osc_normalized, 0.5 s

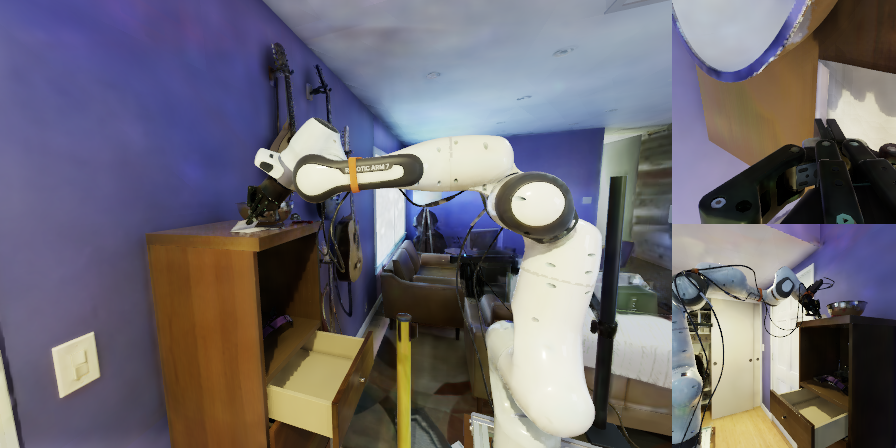R 667 20 631, 76 -1 -66, -66 2 -76, 2. Camera 121 604 702, 43 -90 -12, -90 -42 -4

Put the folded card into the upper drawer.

[-0.052, -0.005, 0.126, 0.000, 0.000, 0.000, 1.00]
